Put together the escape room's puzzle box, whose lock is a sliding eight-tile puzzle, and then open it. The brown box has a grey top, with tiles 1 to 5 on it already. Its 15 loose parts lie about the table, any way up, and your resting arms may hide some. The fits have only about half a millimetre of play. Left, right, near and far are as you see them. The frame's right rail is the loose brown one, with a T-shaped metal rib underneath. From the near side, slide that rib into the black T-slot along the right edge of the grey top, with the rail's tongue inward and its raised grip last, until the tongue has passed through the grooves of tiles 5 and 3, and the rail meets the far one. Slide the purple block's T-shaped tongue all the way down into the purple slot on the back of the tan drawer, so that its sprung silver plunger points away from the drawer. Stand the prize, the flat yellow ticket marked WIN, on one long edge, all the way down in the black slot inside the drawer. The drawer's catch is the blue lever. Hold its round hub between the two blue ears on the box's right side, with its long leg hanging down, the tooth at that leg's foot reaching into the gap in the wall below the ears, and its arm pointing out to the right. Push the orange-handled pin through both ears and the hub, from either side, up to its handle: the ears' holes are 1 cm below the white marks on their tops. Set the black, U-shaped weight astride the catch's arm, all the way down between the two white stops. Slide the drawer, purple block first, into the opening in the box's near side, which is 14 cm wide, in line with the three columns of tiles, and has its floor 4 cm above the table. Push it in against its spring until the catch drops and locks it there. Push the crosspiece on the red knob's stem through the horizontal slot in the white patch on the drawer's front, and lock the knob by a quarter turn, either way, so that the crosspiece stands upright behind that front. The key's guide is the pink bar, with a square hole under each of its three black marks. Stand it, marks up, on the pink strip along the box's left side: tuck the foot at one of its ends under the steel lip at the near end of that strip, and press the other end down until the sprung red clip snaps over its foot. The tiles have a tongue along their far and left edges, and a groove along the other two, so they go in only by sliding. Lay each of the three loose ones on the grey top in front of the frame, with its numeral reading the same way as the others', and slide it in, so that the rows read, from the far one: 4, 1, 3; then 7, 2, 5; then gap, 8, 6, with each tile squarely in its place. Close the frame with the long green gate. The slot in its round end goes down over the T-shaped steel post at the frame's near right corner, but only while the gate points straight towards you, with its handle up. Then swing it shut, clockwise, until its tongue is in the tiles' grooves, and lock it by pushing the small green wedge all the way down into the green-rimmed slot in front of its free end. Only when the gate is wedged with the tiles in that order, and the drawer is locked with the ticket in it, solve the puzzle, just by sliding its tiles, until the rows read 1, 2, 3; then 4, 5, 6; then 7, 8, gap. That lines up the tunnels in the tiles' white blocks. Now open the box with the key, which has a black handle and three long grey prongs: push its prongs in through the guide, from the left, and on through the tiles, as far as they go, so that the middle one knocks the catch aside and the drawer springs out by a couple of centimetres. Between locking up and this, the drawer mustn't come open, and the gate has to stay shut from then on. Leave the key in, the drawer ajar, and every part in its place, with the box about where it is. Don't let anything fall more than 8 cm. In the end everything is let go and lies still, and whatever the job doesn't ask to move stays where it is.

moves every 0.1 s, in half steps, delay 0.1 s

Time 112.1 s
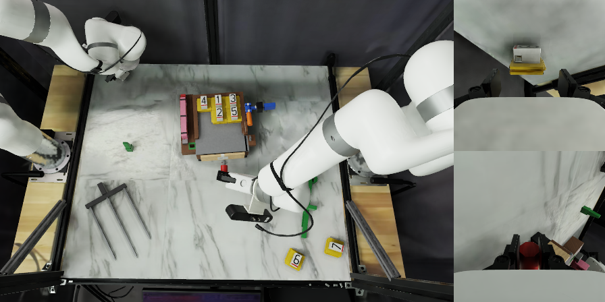C570 R493735315432565534571570506021 L399734414454583532443500418074

R503498503481484499490
R501496503484486498490
R499496502487486500490
R497496501489490500490
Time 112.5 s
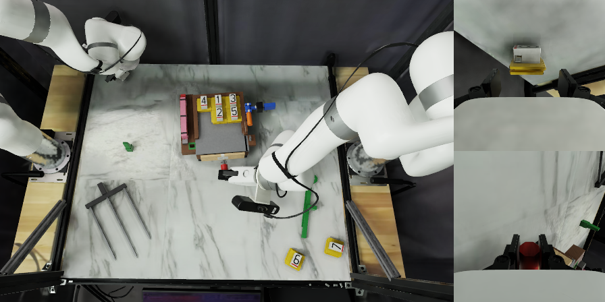C570 R494735315430569517571571506021 L398734414454583532443500418074

R499498502492494499490
R497498501
hold
hold
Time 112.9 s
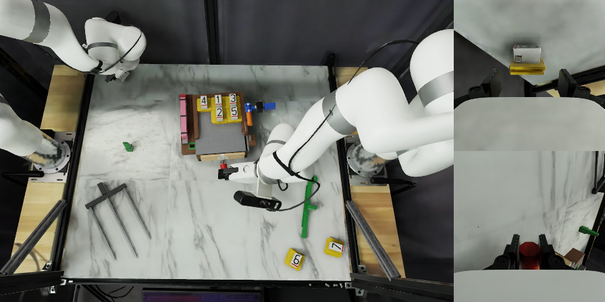C570 R494734315429570510571571506021 L398734414454583532443500418074

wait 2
R499500504500500500507
R499502508
R498502510
R499500508
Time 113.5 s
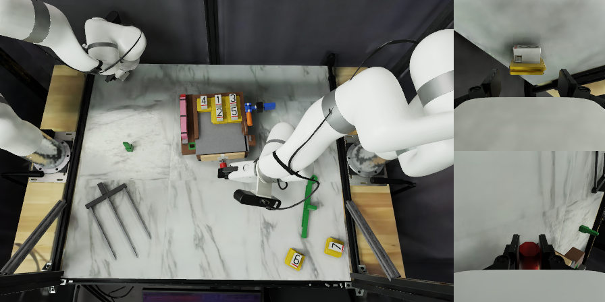C570 R494734316429570510570571506022 L398734414454583532443500418074

R499500508
R498500510
R499500515
R498500516
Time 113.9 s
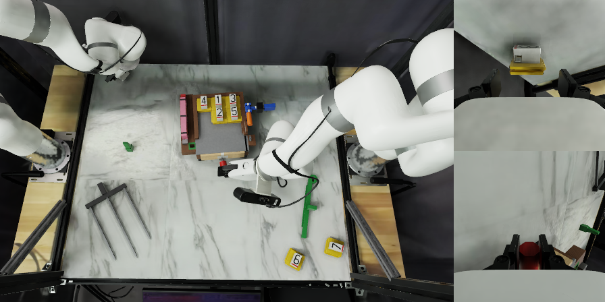C570 R494735317429570510571571506022 L398734414454583532443500418074

R497500520
R497500518
R500500513
R500500506
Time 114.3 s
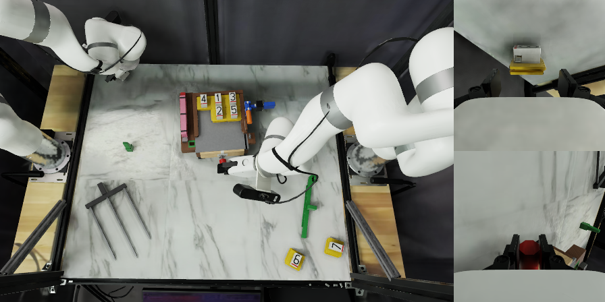C570 R493735320429570510571571506022 L399734414454583532443500418074

R500500504
R500500504
R500500504
R500500504
R500500504
R500500504
R500500504
R500500504
R499500504
R499500504
R500500504
R501500496500500500490
R500500489
R502500484
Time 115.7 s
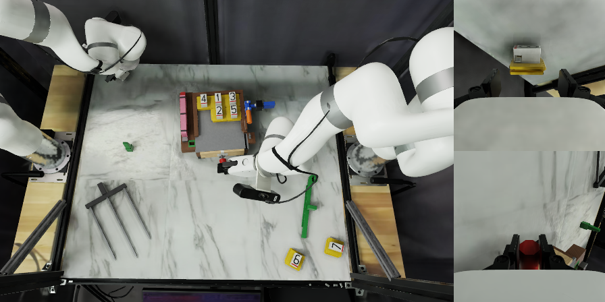C570 R493734320429570510571571506022 L399734414454583532443500418074

R501500479
R503500482
R501498485
R502498490
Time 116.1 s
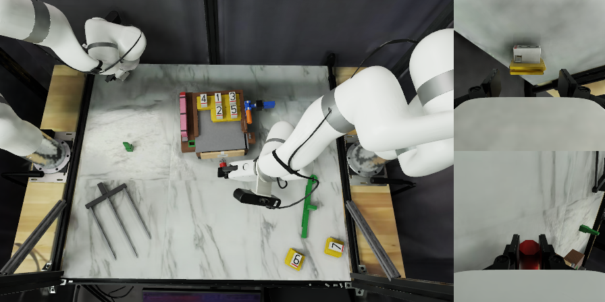C570 R494734317429570510571571506022 L399734414454583532443500418074

R500500494
hold
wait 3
R500500500502500494490
R501502503503500486490
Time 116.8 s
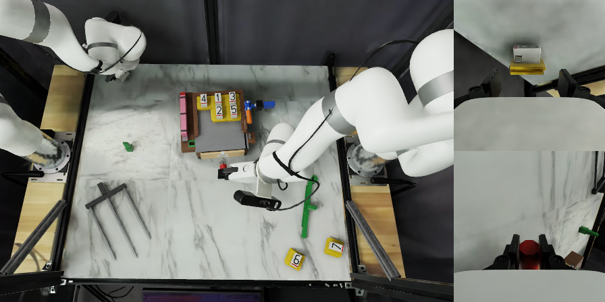C570 R494734315430571510571570506022 L399734414454583532443500418074

R498500506502502484490
R496498505501502485490
R499500504501502485490
R500500504503502486490
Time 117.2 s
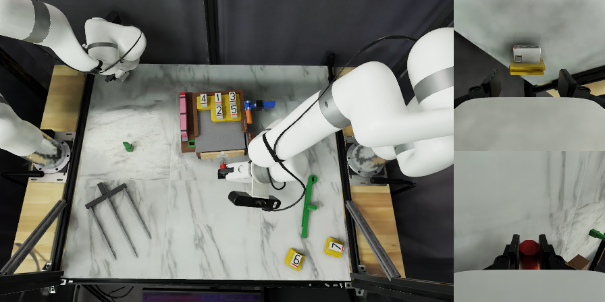C570 R494735316439578512579561508022 L399734414454583532443500418074

R500500504502500488490
R501502503500500489490
R501502503500502489490
R503502503502502488490
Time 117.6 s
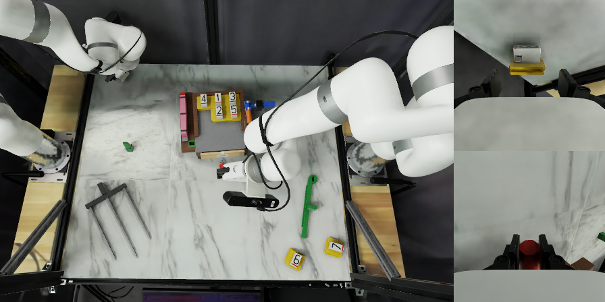C570 R494735316445583513584554508022 L399734414454583532443500418074

R503502503502502488490
R504502501502500488490
R504502501502500488490
R504500501502500488490
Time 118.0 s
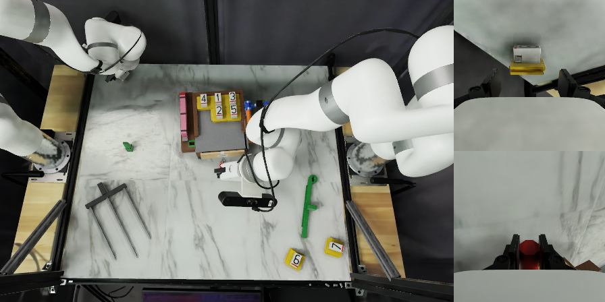C570 R494735316453587515588546508022 L399734414454583532443500418074

R503500499502500488490
R503500499502502488490
R502500501501500485490
R500500500502500484490
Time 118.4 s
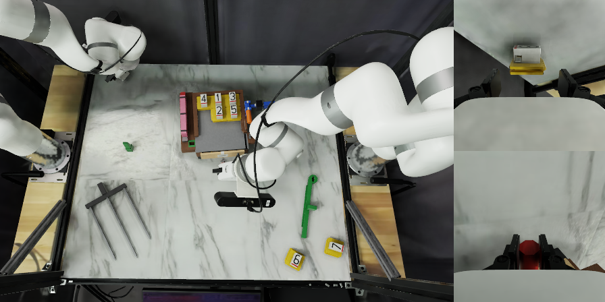C570 R495735317462591517592537508022 L399734414454583532443500418074

R500500500504502478490
R500500500506500472490
R496496499505500470490
R494496498506502468490
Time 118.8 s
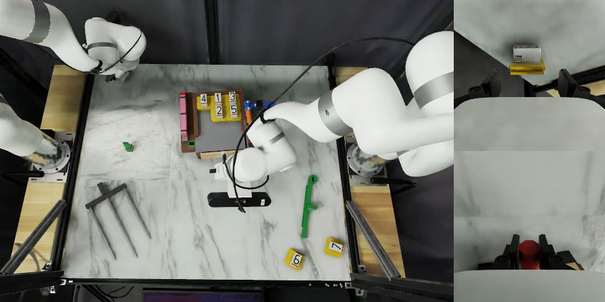C570 R497736318482596520598516509022 L399734414454583532443500418074

R493496497504502478490
R490496498501500485490
R496498500501500492490
R494498498
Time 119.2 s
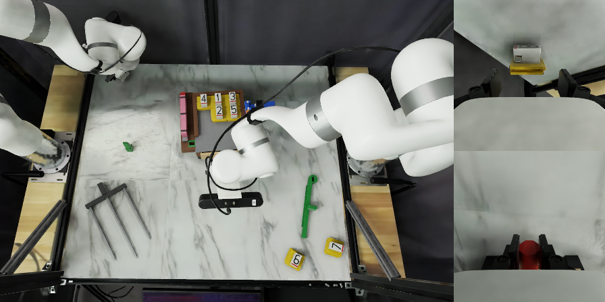C570 R497736318498597523600500508022 L399734414454583532443500418074

hold
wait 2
R497500503500500500507
R495500507
R497500509
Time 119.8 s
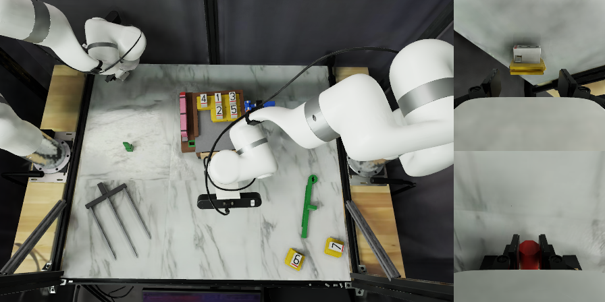C570 R496736318498597523600500508022 L399734414454583532443500418074

R497500509
R498500510
R498500510
R498500510
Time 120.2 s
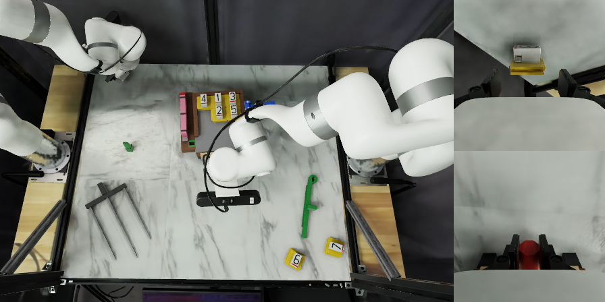C570 R495736320498597523600500508022 L399734414454583532443500418074

R498500510
R500500506
R500500506
R500500506
R500500506
R500500506
R500500506
R500500506
R500500506
R500500506
R500500506
R500500506
R500500506
R500500506
R500500504500500500490
R500502504
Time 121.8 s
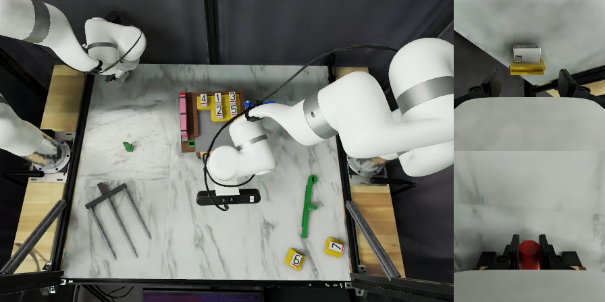C570 R495736320498597523600500509022 L399734414454583532443500418074

R499502504
R499504504
R500504504
R500504504
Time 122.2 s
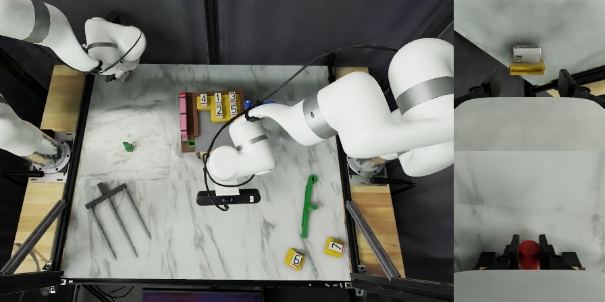C570 R495736320498597523600500509022 L399734414454583532443500418074

R500502504
R500502504
R500502504
R500502504
R500502504
R500502504
R500502504
R500502504
R500502504
R500502504
R500502504
R500502504
R500502504
R500500504
R500496504
R500496504
R500496504
R500496504
R500494504
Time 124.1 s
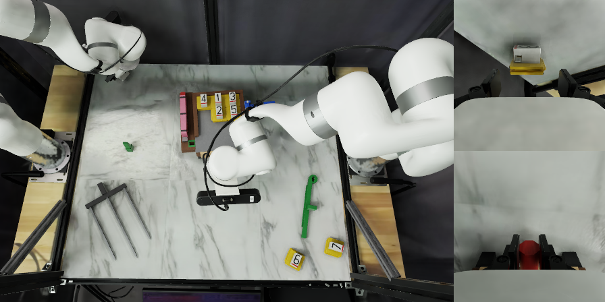C570 R495736320498597523600500509022 L399734414454583532443500418074

R499494504
R499496502
hold
hold
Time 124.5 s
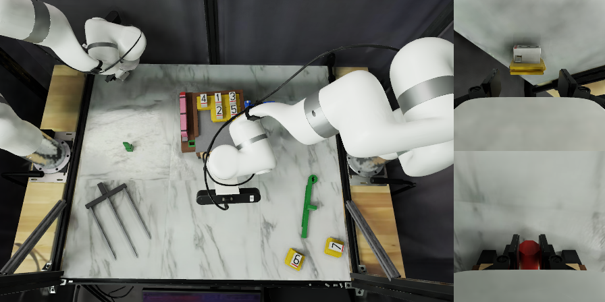C570 R495735321498597523600500509022 L399734414454583532443500418074

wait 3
R499500502
R499500504
R500500504
R500500504
R500502506
R498502506
R499500504
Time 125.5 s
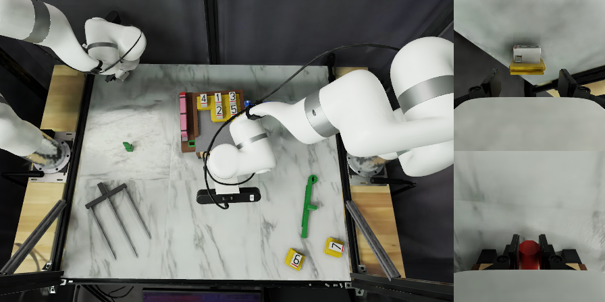C570 R495735321498597523600500509022 L399734414454583532443500418074

R500500504
R500500504
R500500504
R499500504
R499500504
R499500504
R499500504
R499500504
R500500504
R500500504
R499500504
R500500496
R500500487
R500500483
R500502483500500504490
R500502489498500516490
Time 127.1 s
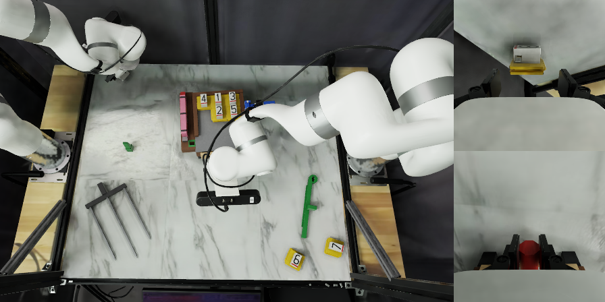C570 R495735320498597523600500508022 L399734414454583532443500418074

R500502496497498525490
R506502502498500529490
R506502500497500531490
R508504501498498527490
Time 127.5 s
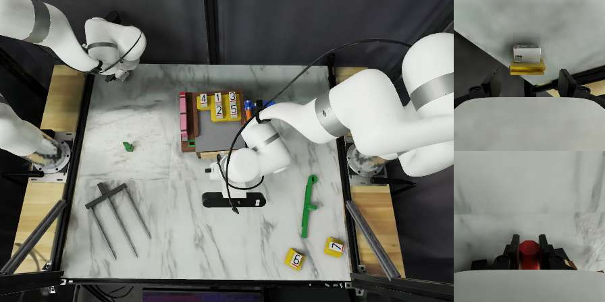C570 R493734318477595521597522508022 L399734414454583532443500418074

R507506503499500521490
R504504501498500516490
R502502501498500516490
R500500500499500515490
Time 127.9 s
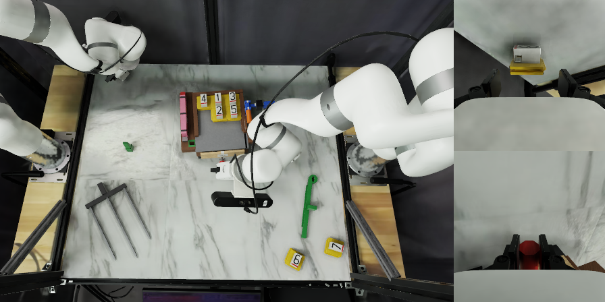C570 R494735318462590520592537508022 L399734414454583532443500418074

R500500500498498512490
R498500499497498514490
R499500502500500513490
R498500499500500513490
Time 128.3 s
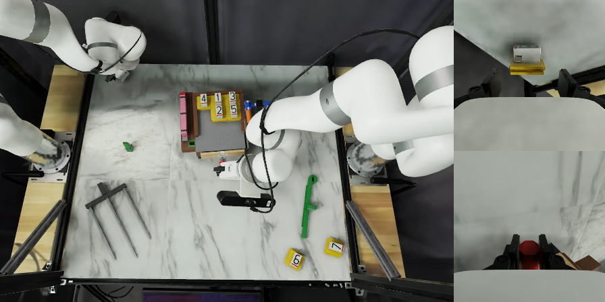C570 R494735318453586519588546507022 L399734414454583532443500418074

R498500499500500513490
R498500499500500513490
R497500497500498513490
R498500495500498513490
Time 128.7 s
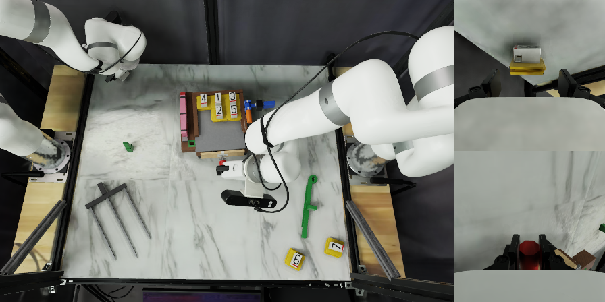C570 R494734319445581519583555506022 L399734414454583532443500418074

R499498497499500515490
R499498497499498515490
R500500496498498516490
R500500496498500516490
